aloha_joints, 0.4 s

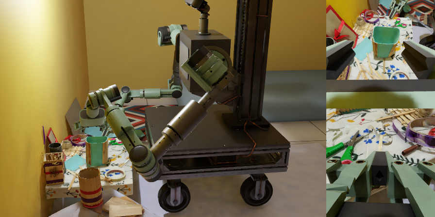R joints 90 -80 -71 -86 74 71 -77, 512 -277 18, 40 72 -56, 88 -48 1, 0. L joints 44 64 -50 -105 -72 62 17, 549 101 227, 9 -75 -65, -99 -12 -1, 68. Torso joints 46. Base. Head 0 58. Camera 437 1645 876, -12 -93 -34, -99 13 0
[0.767, 1.109, -0.871, -1.834, -1.261, 1.090, 0.302, 0.90, 1.566, -1.400, -1.231, -1.493, 1.283, 1.240, -1.348, 0.00, 0.046, 0.000, 0.000, 0.000, 0.000, 1.011]

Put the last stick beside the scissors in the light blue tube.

[0.767, 1.109, -0.871, -1.834, -1.261, 1.090, 0.302, 0.93, 1.597, -1.339, -1.222, -1.413, 1.357, 1.311, -1.429, 0.00, 0.046, 0.000, 0.000, 0.000, 0.000, 1.008]
